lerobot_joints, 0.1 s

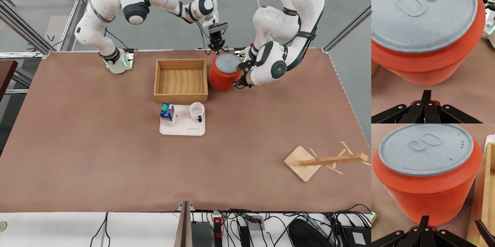R joints 75 49 36 -82 -77 108 118, 12 242 130, 65 24 -72, 35 -94 1, 0. L joints -38 -11 16 -153 -17 120 149, 259 343 135, -43 -13 -89, -33 94 2, 0. Camera 815 23 937, -33 -1 -94, 0 100 -2
{"right_j1.pos": 74.9, "right_j2.pos": 49.3, "right_j3.pos": 35.9, "right_j4.pos": -81.5, "right_j5.pos": -77.5, "right_j6.pos": 108.3, "right_j7.pos": 118.4, "right_grip.pos": 0, "left_j1.pos": -38.3, "left_j2.pos": -10.6, "left_j3.pos": 16.0, "left_j4.pos": -152.7, "left_j5.pos": -17.2, "left_j6.pos": 120.1, "left_j7.pos": 149.3, "left_grip.pos": 1}

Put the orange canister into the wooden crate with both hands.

{"right_j1.pos": 74.1, "right_j2.pos": 49.5, "right_j3.pos": 35.2, "right_j4.pos": -81.2, "right_j5.pos": -77.5, "right_j6.pos": 109.5, "right_j7.pos": 117.6, "right_grip.pos": 0, "left_j1.pos": -39.4, "left_j2.pos": -11.3, "left_j3.pos": 15.2, "left_j4.pos": -154.6, "left_j5.pos": -20.6, "left_j6.pos": 121.2, "left_j7.pos": 149.2, "left_grip.pos": 0}
